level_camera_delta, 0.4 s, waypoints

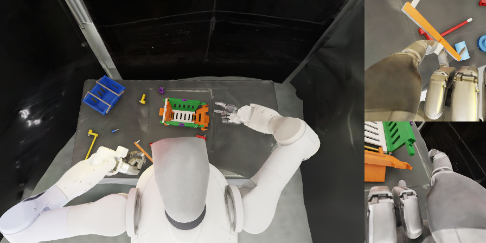R 185 1108 451, -93 15 34, -8 -98 20, 68, tips -58 -56 201, -55 -137 201, -25 -77 96, -5 -80 91, 13 -87 82. L -205 1075 185, 52 52 68, 59 35 -73, 9, tips -40 86 191, -41 104 192, -25 77 98, -4 79 93, 14 85 83. Camera 1210, 0 95 32, 100 0 0

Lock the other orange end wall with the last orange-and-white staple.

R468520508499500504503 L515465546539542518491i500500500
